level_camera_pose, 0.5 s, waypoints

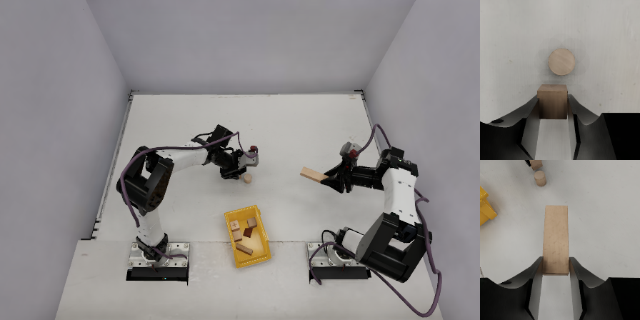R 287 795 384, -81 41 42, 49 8 87, 30. L -12 917 467, 64 77 3, 1 4 -100, 30. Camera 963, 0 87 50, 100 0 0
R572699346419541542549508587030 L497729367564577503501504400030

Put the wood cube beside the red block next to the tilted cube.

R572699346419541542549509587000 L497731365565576500500501400000
